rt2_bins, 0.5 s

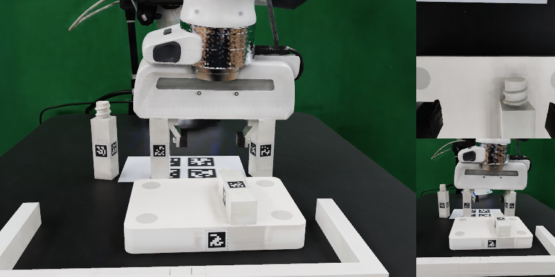R 469 8 102, -19 -1 -98, 6 100 -2, 66. Camera 1014 -67 261, -95 12 -28, 12 99 1

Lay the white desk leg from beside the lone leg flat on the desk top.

0 103 103 129 132 218 123 42
